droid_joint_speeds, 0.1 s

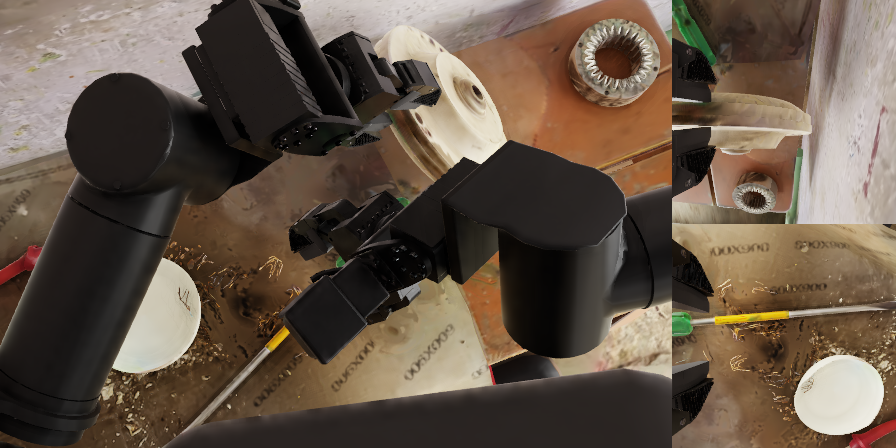R joints -38 -45 84 -131 19 56 45, 274 -30 66, 11 37 -92, 92 31 24, 45. L joints -35 7 -47 -89 126 36 79, 377 -143 164, 4 -47 -88, 7 -88 47, 23. Camera 153 6 891, 20 -8 -98, -36 -93 0

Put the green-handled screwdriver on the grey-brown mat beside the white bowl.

[-0.28, -0.23, 0.34, -0.12, 0.33, -0.01, 0.26, 0.39, 0.00, 0.00, 0.00, 0.00, 0.00, 0.00, 0.00, 0.89]
